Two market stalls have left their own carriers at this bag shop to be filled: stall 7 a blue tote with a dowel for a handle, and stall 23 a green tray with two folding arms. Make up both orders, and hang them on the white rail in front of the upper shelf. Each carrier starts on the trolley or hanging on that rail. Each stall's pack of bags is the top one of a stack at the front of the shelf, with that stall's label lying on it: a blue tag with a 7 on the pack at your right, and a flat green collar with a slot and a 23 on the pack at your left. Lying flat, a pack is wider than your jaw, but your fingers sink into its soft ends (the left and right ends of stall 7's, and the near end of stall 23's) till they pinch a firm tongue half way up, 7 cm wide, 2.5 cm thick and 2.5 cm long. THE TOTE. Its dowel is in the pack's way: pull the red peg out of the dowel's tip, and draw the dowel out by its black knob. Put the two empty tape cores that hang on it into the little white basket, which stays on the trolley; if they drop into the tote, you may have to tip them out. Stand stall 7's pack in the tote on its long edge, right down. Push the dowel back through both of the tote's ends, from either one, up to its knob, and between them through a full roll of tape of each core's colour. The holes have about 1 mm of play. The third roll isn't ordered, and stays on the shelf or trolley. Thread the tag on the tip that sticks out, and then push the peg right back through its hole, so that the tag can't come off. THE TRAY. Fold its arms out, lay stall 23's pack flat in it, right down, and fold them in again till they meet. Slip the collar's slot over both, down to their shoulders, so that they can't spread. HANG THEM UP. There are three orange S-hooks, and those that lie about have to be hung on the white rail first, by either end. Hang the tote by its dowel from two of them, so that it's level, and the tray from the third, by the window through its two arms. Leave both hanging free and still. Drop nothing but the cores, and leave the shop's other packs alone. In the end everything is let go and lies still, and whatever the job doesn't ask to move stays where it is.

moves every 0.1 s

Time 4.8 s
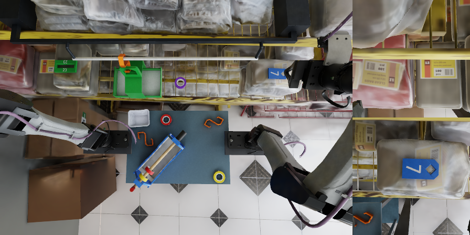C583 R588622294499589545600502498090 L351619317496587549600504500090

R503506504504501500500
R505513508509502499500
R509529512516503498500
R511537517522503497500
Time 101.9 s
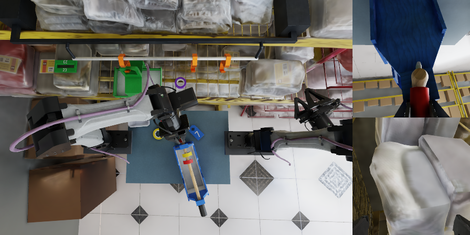C583 R615664290469524592508597477067 L502664244530576442595484528013

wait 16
L498495500
L497491500
L497487499
L496482499
L497475499
L499470500
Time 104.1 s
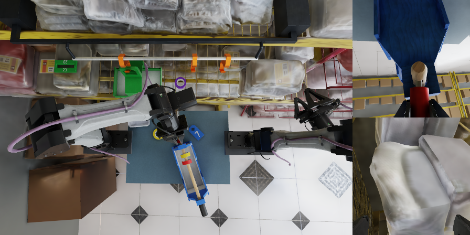C583 R615664290469524592508597477067 L500661243528576441595487528013

L502470502503501496490
L504473503504502495490
L511480508510508487490
L518485512515513479490
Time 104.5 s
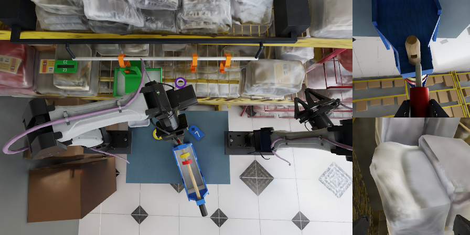C583 R615664290469524592508597477067 L501657244528576442595483525013

L529493518524521469490
L540498523530526461490
L550510527537532456490
L555520528542536454490
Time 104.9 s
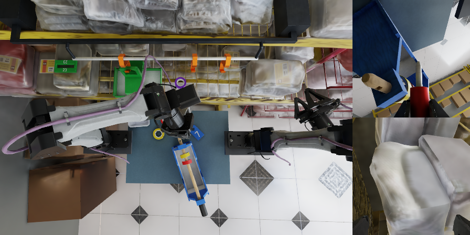C583 R615664290469524592508597477067 L508659248540578452588452494013

L558530530546538455490
L561535532549538457490
L563533535552537457490
L566528537555536456490
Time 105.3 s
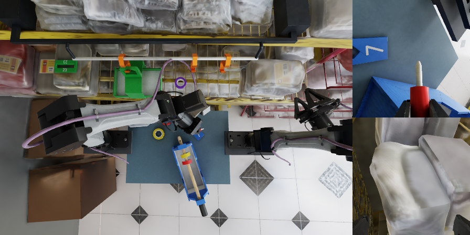C583 R615664290469524592508597477067 L519676255551579466557440445013

L566523538558534457490
L565520538560532458490
L555523535556527466490
L546527532551523473490
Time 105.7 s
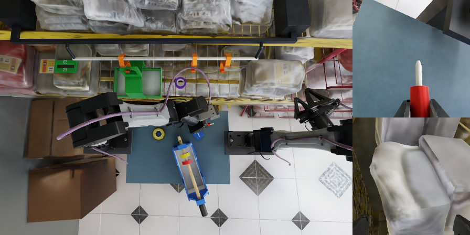C583 R615664290469524592508597477067 L529692262564575484519464409013

L539523528543518477490
L535518524537514479490
L531513518527510482490
L527512514520506484490
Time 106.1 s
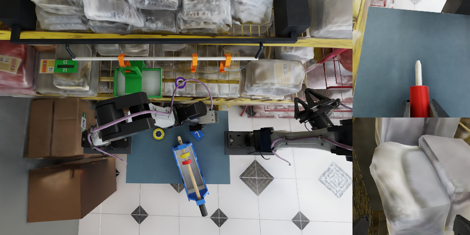C583 R615664290469524592508597477067 L533706267569573494503490401013

L524507510513503487490
L521503508509502488490
L514503505506501493490
L510502504504500495490
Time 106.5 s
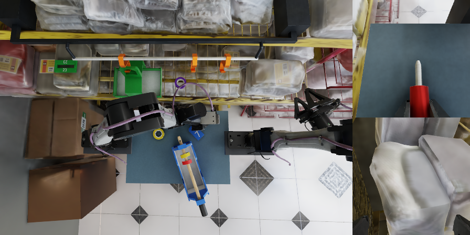C583 R615664290469524592508597477067 L537707268575566497499496400013

L507502503503500498490
L506503503503500498490
L506503503503500498490
L506503503503500498490
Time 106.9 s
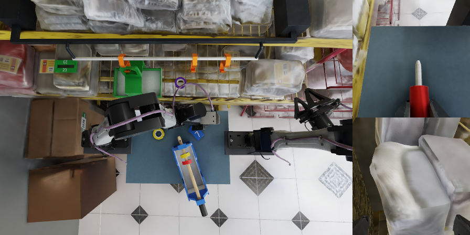C583 R615664290469524592508597477067 L538707268576565497499497400013

L505502502
L504503502
L502503501
L501503501
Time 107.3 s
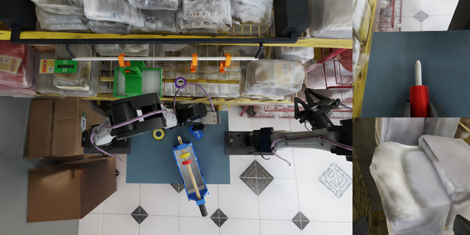C583 R615664290469524592508597477067 L539707269577564499499499400013

L499503500
L498502500
L498502500
L498502500
L498502500
L498502500
L498502500
L498502500
L498502500499500502526
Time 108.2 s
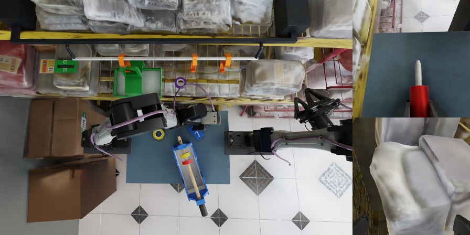C583 R615664290469524592508597477067 L539707269577564499499499400015

L498502500499500501526
L499501500500500501520
L498501500
hold
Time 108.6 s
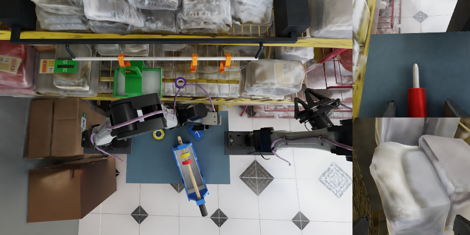C583 R615664290469524592508597477067 L540707268577564498498499400037

L498501501
L498501501
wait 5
R499503507500501501479 L497494500
R498506515499502501479 L495487499
R496506520500501500488 L493475499
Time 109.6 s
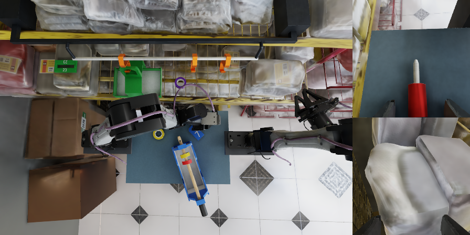C583 R614665292468526591507597475047 L538707268575566499499500400037

R494504522 L494464499
R498503519503502499500 L500459499499500497500
R499503516503503500500 L509453502500501492500
R501502514503503500500 L516456503501501489500
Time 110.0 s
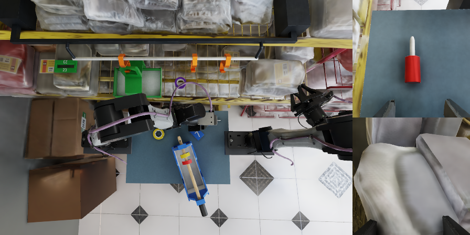C583 R612667297468527591507596474047 L532704268569572499500499400037

R501501512503503499500 L518463503501501488500
R501500511503502499500 L518469503501501488500
R502499510504502499500 L519469504501501488500
R501499510504502499500 L520468504501501487500
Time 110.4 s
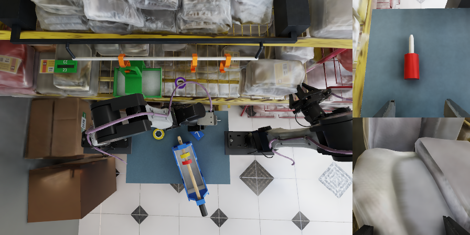C583 R612668299469527591507596474047 L531703267568573499500498400037

R500499510504501499500 L521467504501501487500
R500498509504501498500 L521468504501501487500
R501498509504501498500 L519472503501501488500
R500498508504501499500 L515480502501501491500
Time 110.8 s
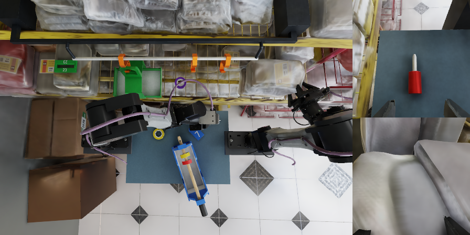C583 R611668301469527591506596473047 L534698268573568499500499400037

R499497508504500499500 L511488501501501494500
R500497506504500498500 L507494501500501497500
R500496504504500498500 L504497501
R500496503504500498500
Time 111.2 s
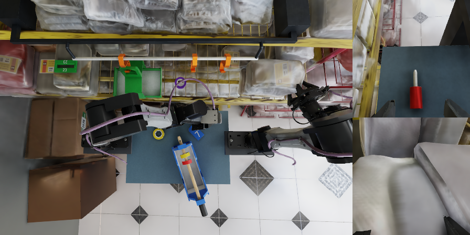C583 R611668303470527591506596473047 L537695269576565498499499400037

R499496503504500498500 L499502500
R499496502504500498500 L498503499
R499496502504500498500 L498503499
R500497501503499498500 L498503499
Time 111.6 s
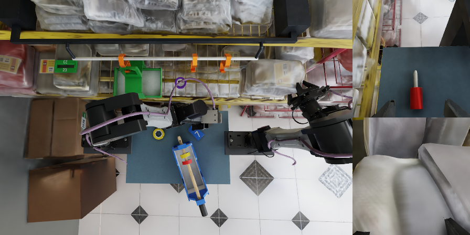C583 R611668303470525592507597476047 L537695269576565498499499400037

L498503499
L498503499
L498503499
L498503500
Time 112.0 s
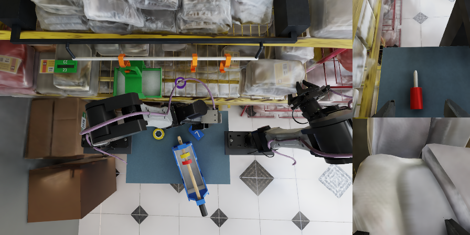C583 R611667303470524592508597477047 L537695269576565498499499400037

L498503500
L498502500
L498502500
L499502500
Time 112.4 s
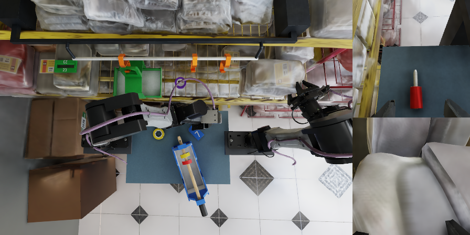C583 R611667303470524592508597477047 L537695269576565498499499400037

L499502500
R501500501500501500460
R501500501500501500460
R501501500499501500472
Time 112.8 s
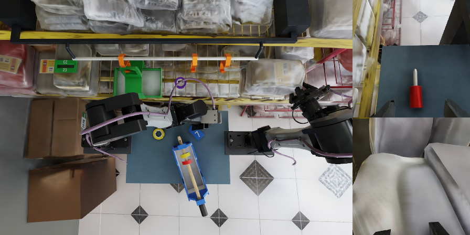C583 R611667303470523593506597478023 L537695268576565498499499400037

R501503499498500499477
R500503499498500498477
R500503499499500498477
R500503499
R500503499
R500503499
R500503499
R500503499
R500503499
R500503499
R500502499
R499502499
R499502499
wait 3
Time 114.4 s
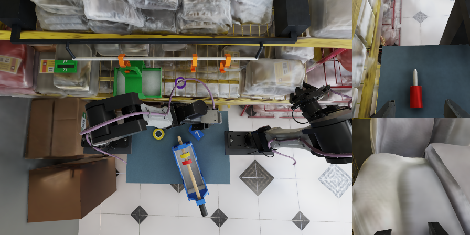C583 R611667303470522593507598479023 L537695268576565498499499400037

hold
hold
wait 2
R499492500498500501490 L487500500498499506500
R498483499 L475500500496497512500
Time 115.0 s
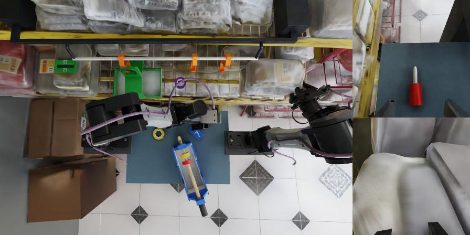C583 R611666303470523593508597478022 L535696269574567498499498400037

R498471499498500502490 L456489501493495520500
R499460500499500504490 L444473502491494523500
R494454498499499503490 L438454505491491522500
R487448497500498504490 L434447506491490522500
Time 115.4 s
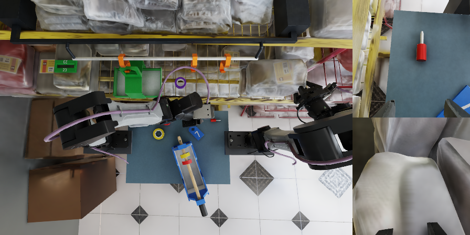C583 R610660302471532590515594471021 L522686272561579498507493401037

R469447491498494504479 L434445505491489520500
R455447486495490505480 L435443506492488518500
R443450485492484501481 L433444505493487515500
R437450486490481498481 L433444504495486514500
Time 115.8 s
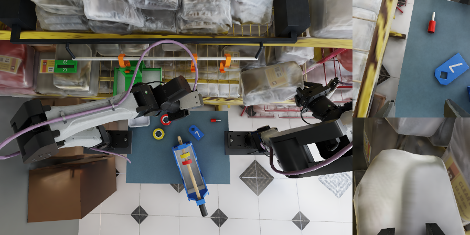C583 R599651296465550579536585462019 L505666276552585501520489403037

R431457486483482507490 L433444503497485512500
R429464485475486517490 L434444503498485510500
R421477483466487527490 L432445503500484508500
R415487482460488531490 L431445502501483507500
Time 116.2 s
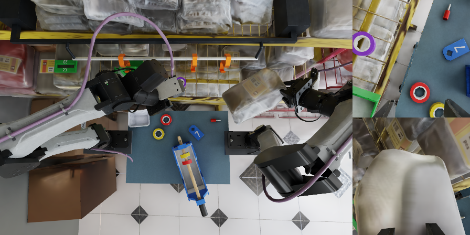C583 R578648291448570549553571454019 L488647281547587510536491407037

R411489477460488535490 L431446500503482506500
R412486474462491537490 L431446500504481504500
R414479469462495544490 L432449498506479503500
R412472464461497550490 L433451497508479502500
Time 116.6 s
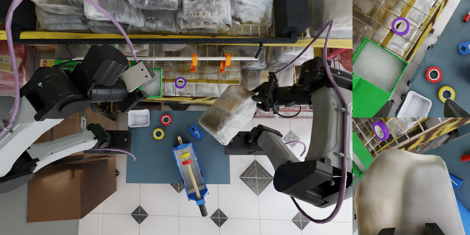C583 R554652281428569507555563445019 L470628284545586526554497416037

R415460458461497555490 L441459495508481502500
R419450454460496556490 L447465495507482501500
R428447452465488550490 L459476495505486502500
R435447453470480544490 L468482496504489502500
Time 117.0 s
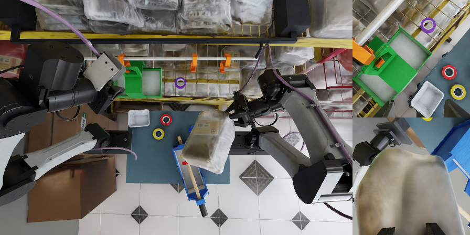C583 R533651261415541468552565444019 L457617284541582540567503426037

R442449456477473536490 L480490496502493501500
R446451458481469529490 L487494496502496501500
R445456462486467519490 L492497496
R441460467490467512490 L494497496
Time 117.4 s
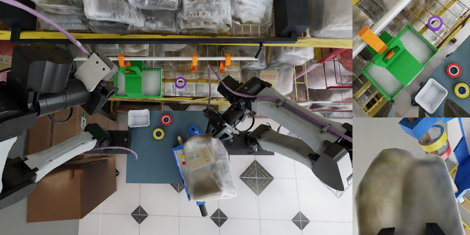C583 R519649242437531428565572474019 L453615284538582542570504429037

R432467472491471502490 L495496497
R429478472491474491490 L495496497
R430493477491486473490 L496496497
R434503482492497460490 L498497498
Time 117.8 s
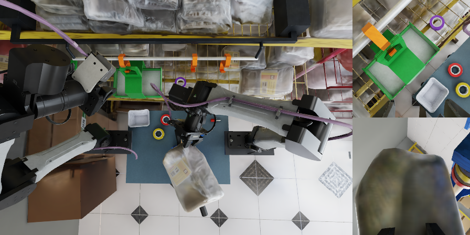C583 R499652235469544415576564506019 L452615283538582544571505430037

R440516490499510453490 L499498499
R443525496505517450490
R449535501513519455490
R453540504520519462490
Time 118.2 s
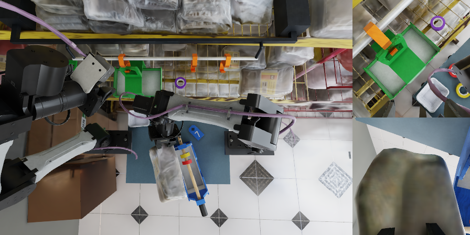C583 R481667237487570430596527510019 L452615283537582544571505430037

R463535500520517471490
R471527495518516478490
R479515492512514484490
R482508491507513489490
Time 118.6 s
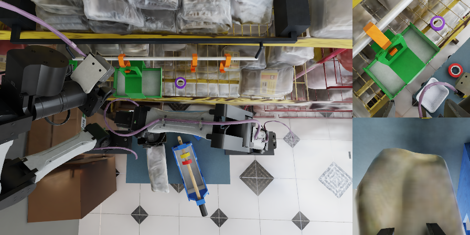C583 R474681240499589455599505509020 L452615283537582544571505430037

R487498489500512493490
R491492487494511495490
R492487484490510497490
R492485482488509498490
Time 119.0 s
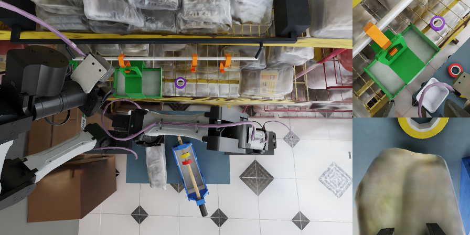C583 R473684242501593463600501506020 L452615283537582544571505430037

R492485481488508498490
R492485481487508498490
R494486481487507498490
R498489480487506498490
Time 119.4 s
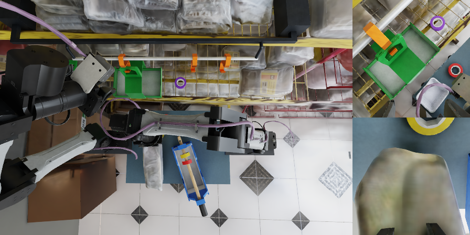C583 R471682241499592462600502502020 L452615283537582544571505430037

R501492481488504497490
R501494484490502498490
R499495488492501500490
R498495491494500501490
